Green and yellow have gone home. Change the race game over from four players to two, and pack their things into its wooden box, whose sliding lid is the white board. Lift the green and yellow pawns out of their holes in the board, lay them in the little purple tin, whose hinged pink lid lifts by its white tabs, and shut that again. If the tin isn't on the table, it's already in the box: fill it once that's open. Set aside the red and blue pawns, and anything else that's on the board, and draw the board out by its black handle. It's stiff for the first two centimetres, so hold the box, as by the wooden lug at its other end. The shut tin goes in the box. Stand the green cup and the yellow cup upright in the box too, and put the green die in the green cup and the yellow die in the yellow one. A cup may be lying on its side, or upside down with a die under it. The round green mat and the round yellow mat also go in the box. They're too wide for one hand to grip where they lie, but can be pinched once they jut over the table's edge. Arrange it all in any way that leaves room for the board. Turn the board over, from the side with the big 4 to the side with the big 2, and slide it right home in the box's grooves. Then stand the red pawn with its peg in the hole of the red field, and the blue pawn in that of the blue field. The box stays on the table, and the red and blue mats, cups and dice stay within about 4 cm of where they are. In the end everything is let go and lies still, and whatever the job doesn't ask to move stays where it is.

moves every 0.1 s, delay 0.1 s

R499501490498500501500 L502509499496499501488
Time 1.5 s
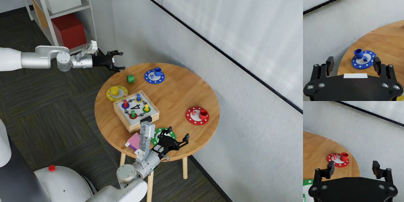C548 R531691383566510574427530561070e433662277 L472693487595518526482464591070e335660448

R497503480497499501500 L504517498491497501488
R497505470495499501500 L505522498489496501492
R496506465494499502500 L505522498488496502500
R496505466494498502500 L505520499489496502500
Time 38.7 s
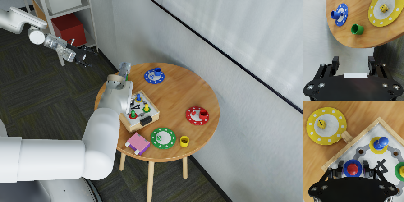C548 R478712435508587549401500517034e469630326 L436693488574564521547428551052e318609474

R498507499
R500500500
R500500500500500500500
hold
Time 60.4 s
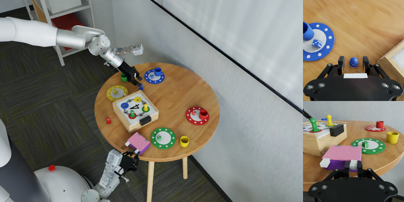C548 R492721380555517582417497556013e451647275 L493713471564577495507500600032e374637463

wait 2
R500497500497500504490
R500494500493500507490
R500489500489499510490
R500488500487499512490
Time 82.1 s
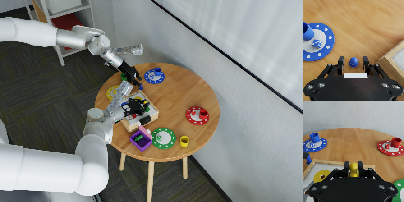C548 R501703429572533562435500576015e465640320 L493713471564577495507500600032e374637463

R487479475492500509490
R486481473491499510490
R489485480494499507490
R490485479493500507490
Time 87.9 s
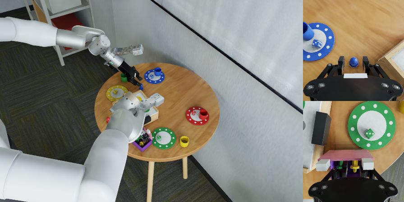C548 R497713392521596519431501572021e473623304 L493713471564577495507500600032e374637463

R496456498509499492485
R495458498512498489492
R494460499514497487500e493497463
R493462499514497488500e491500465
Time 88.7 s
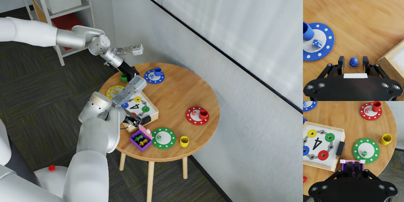C548 R495685394545577546429500570003e471619284 L493713471564577495507500600032e374637463

R513521516493504508500
R511515510494503506500
R510511508495502505500
R509515507494502506500
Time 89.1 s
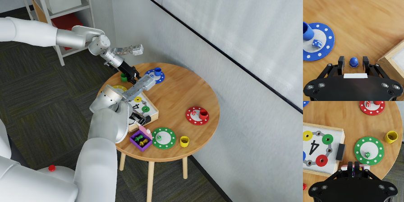C548 R498692398539583539432498573003e473621294 L493713471564577495507500600032e374637463

R509514507494502505500
R506511506495501504500
R504505503497501502500
R504504502498501502500
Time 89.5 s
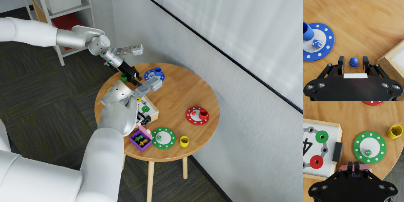C548 R501697400534589531434499575003e474622301 L493713471564577495507500600032e374637463

R504505502498501502500
R504505503498501502500
R503505503497500503500
R503505503497500503500
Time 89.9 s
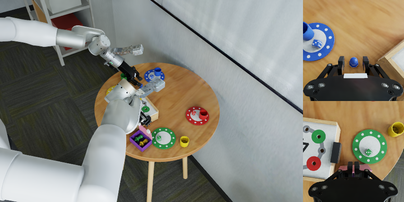C548 R502700401531591527435500576003e474622304 L493713471564577495507500600032e374637463

R504504504
R503503503499501501500
R502501501
hold
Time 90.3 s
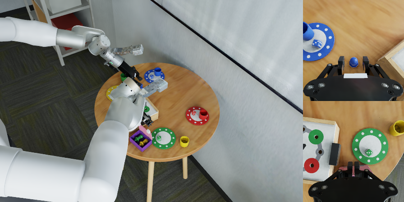C548 R503702402529593525435500576003e474622308 L493713471564577495507500600032e374637463

hold
hold
R502508503
R504517505
R498518498
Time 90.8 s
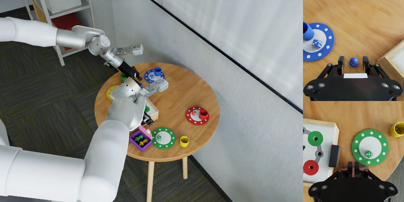C548 R504704403529592525435500576003e474623308 L493713471564577495507500600032e374637463

R492515492
R486509486
R482506482
R482509481
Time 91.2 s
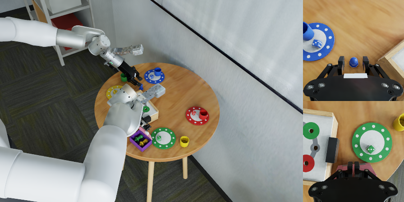C548 R500708399529592525435500576003e473625306 L493713471564577495507500600032e374637463

R483513484
R489510489
R493511492
R496512494
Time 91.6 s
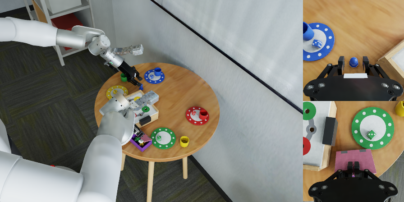C548 R495712394529593525435500576003e472626301 L493713471564577495507500600032e374637463

R494513494
R495510495
R496507496
R497507497
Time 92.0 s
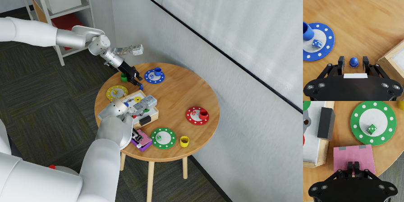C548 R493716393529593524435500576003e472628300 L493713471564577495507500600032e374637463

R498507498
R498508498
R499509498
R499506499
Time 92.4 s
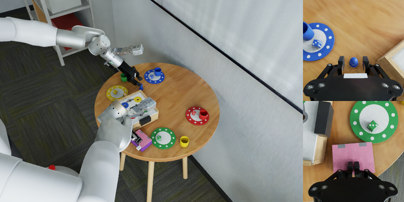C548 R493718392529593524435500576003e471629300 L493713471564577495507500600032e374637463

R499503500
hold
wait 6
R500490498 L489501498500503500509
R501479496501499500500 L479502496500506500509
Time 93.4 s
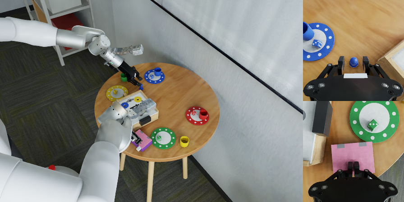C548 R492719392529593524435500576003e471629299 L492712471564576495508500600034e373637464

R510478486504497496500 L469505495500508501506
R517484476507496492500 L465505492500510501500
R517490469507497492500 L464505492500511501500
R514493466506497493500 L463505492500510501500
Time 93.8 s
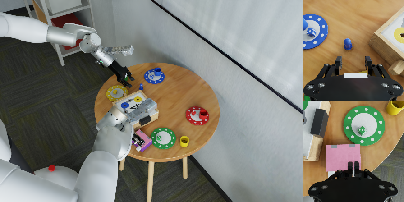C548 R497712386534588532432500573003e470625289 L480713469563577487520500598041e363635469

R515493466506496492500 L463505492500510500500
R516494466507496492500 L463505492500511500500
R515494465507496493500 L471505494500508500500
R516495463506497493500 L479504495500505500500
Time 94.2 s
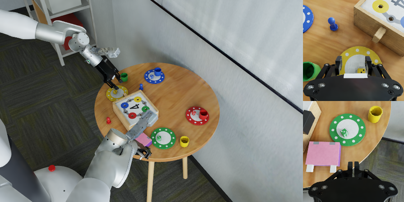C548 R503709374541580544427500568003e465620273 L466714467561576478534500594041e352632472

R516495465506497492500 L482503494500505500500
R515495466506497492500 L489503497500503500500
R515495465506497492500 L495502499
R516495465506497492500 L499501498
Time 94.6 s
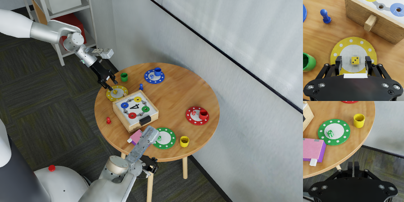C548 R510706361547569555423503563003e457615261 L460715466560576476538500592041e348631473

R517495463506498492500 L499501498
R518495463506498492500 L499501498
R518496464505497492500 L499501499
R517496466505498492500
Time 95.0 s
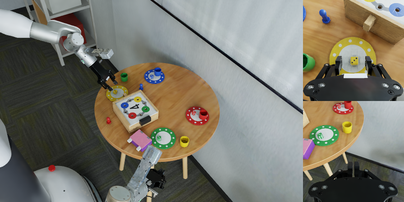C548 R516702348552556564420506559003e451612254 L460715465560576475539500592041e348631473

R514497470505499493500
R511498476503499495500
R509499481502499496500
R508498485502499496500
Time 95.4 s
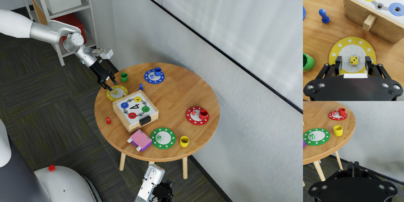C548 R521701339554547570419509557003e449610252 L460715465560576475539500592041e348631473

R504500490
R504499491501500498500
R504497492502499498500
R504499491501499498500
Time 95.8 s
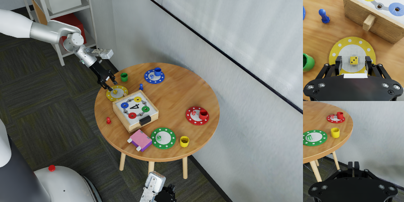C548 R523700335555543572418511556003e449611252 L460715465560576475539500592041e348631473

R504499492
R504499492501500498500
R504498492
R503500493501500499500
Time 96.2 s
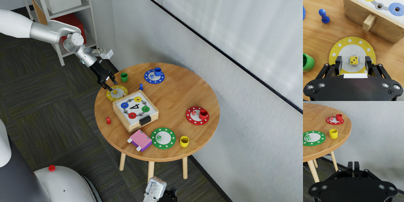C548 R524699332555540573418512556003e449611251 L460715465560576475539500592041e348631473

R502499497
hold
hold
hold
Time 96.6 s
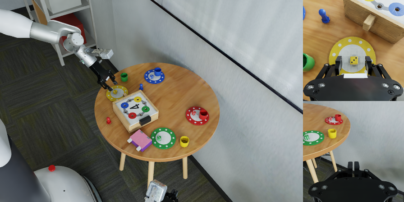C548 R525699331556539573418513556003e449611251 L460715465560576475539500592041e348631473

hold
L502506499
L504511498
L504513497
L503508498
L502506499
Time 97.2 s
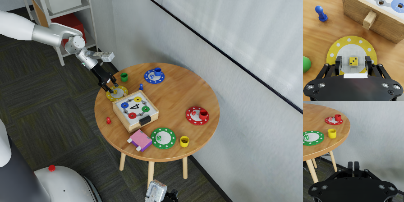C548 R525699331556539573418513556003e449611251 L461719465560576475539500592041e350633472

L503506499500501500500
L503507499
L503507499
L503507499
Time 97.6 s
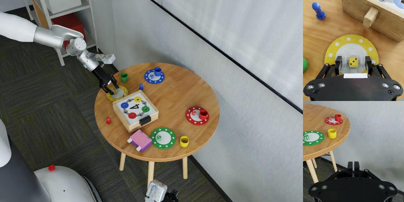C548 R525699331556539573418513556003e449611251 L462721464559576475540500592041e351634472

L502505499
L501502499500499501468
L501500499500500500468
L502499499500500500479
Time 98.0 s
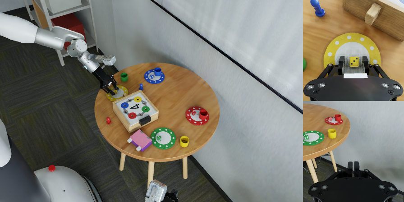C548 R525699331556539573418513556003e449611251 L462723464559577475539500592023e352635471

L502499499500500500494
L502499499500500500494
L501499499500500500495
L501499500500500500504
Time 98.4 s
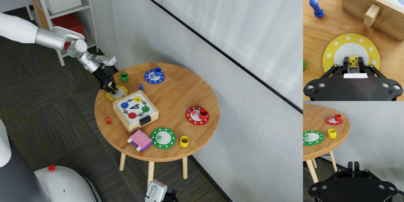C548 R525699331556539573418513556003e449611251 L462723464559577475539500592015e352635471

hold
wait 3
L500489499
L500478499
L495482487500496499500
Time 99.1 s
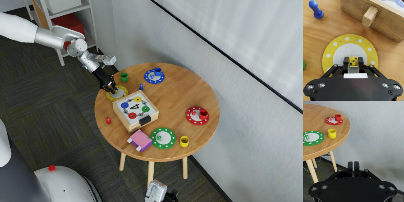C548 R525699331556539573418513556003e449611251 L462721463558577475540501592015e351634472

L489492474500493499500
L484501465499494501500
L484501466499494500500
L485500467500493499500
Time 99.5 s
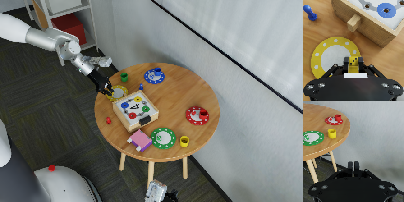C548 R525699331556539573418513556003e449611251 L458717455561577481530499595015e345633472

L482503464499493500500
L489502476499496500500
L491502481499497501500
L491502482500495500500
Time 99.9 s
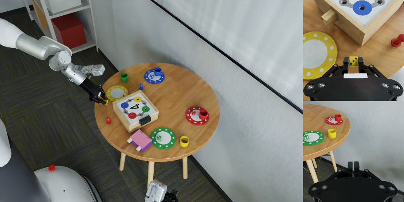C548 R525699331556539573418513556003e449611251 L453718444563577487522499598015e340635471

L489503477499496500500
L491503480499496500500
L494501485499497500500
L496500489
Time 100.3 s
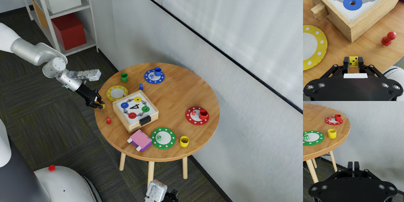C548 R525699331556539573418513556003e449611251 L450719437563577491515499599015e338637470

L499503496
L500506499
L499509500e498507495
L498510499e498507495
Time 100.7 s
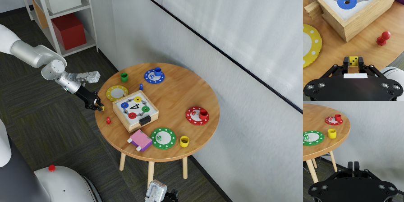C548 R525699331556539573418513556003e449611251 L449720435564577490515500599015e338639469

L499509499
L500507501
L499505501500499500514
L498503500500499500512
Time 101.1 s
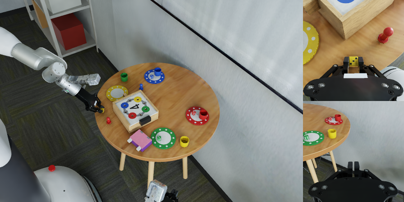C548 R525699331556539573418513556003e449611251 L449723435564577491515500599017e338641468

L499501499500500500508
hold
hold
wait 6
R492499507498499500539 L496490501
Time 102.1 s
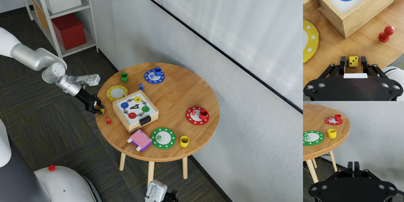C548 R525699331556539573418513556003e448611251 L449723435564577491514500599026e337640468

R484498514497499501539 L492480502
R478495520496498502527 L493477516503499498500
R475494523496498502508 L494479527505498497500
R476492524497498502500 L494481531506498497500
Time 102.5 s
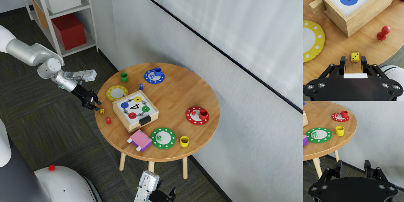C548 R517699337553544572416513553041e447609250 L446718438564577493514498599026e334636470

R475493524496497502500 L496481532506499497500
R475492524496498502500 L496481533506499497500
R474492525496498502500 L496482534506498496500
R485494516498498501500 L498488520504499497500
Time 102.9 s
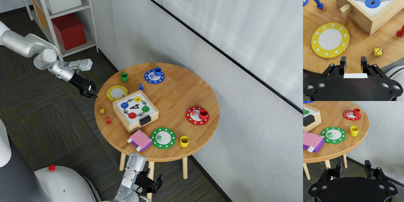C548 R507698347549551571414513550042e446608249 L443711451567574500512489599026e328629472

R485494515498498501500 L497489520504499498500
R479495519496498501500 L496485527505499498500
R473492526496497502500 L495482535506498497500
R484494518498498501500 L498487521504499497500
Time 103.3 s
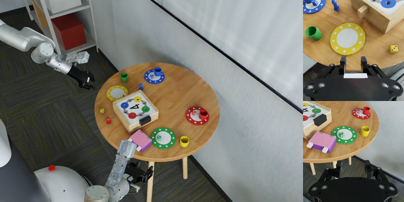C548 R498697353546556569413514547042e447608250 L441707461569572506510483598026e324624473

R485494518498498501500 L497489521504499498500
R479496520496498502500 L496485527505499498500
R473492528497496502500 L495482535507498497500
R484494517 L498488522504499498500
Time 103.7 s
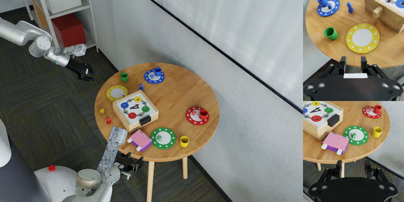C548 R490696361542561567411513543042e449609252 L439702470571570511508476597026e321619473

R485495517498498501500 L497490521504499499500
R480496521496498502500 L497485528505498498500
R473493529497496502500 L495482535506498497500
R484495518 L497488522504499498500
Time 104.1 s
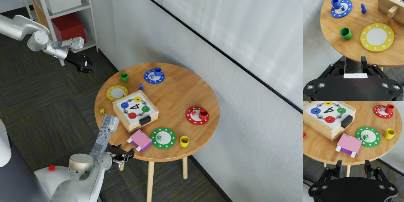C548 R482695369538566565409513540042e453612255 L437697479572567516506470595026e319615473

R486498520498498501500e508514511 L498493515503499499500
R485503525496498502500e513519519 L499492515503499499500
R477503532497496503500 L498490518503498498500
R487502519498497501500 L500492512
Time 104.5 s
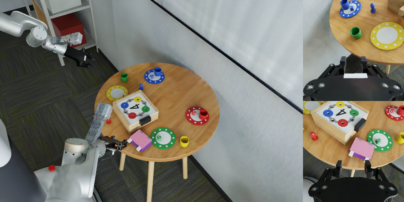C548 R475695378534570563408512536042e458618262 L436695485573565519505466594026e317613473

R492503521498498501500 L500496506
R492508526496498502500 L501498504
R487508534497496502500 L501498504
R494505521 L501497503
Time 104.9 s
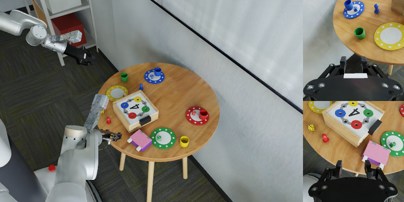C548 R469698388529574561406510532042e463623271 L436694487574565521504466594026e317612473

R495505521498498501500 L501497502
R493509526496498502500 L501498501
R489509534497497502500 L500498501
R495505521
